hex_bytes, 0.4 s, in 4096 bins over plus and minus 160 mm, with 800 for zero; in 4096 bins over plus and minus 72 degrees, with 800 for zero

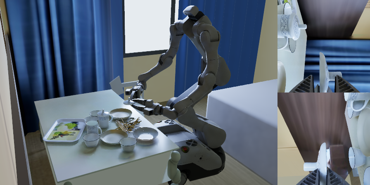R -58 747 1875, -23 1 -97, 4 100 0, 11. L -39 744 1811, -83 0 56, 0 -100 0, 34. Camera 947, 0 34 94, 100 0 0

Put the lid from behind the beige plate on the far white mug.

806802800800800800FFF80D89561D8807A597FB23
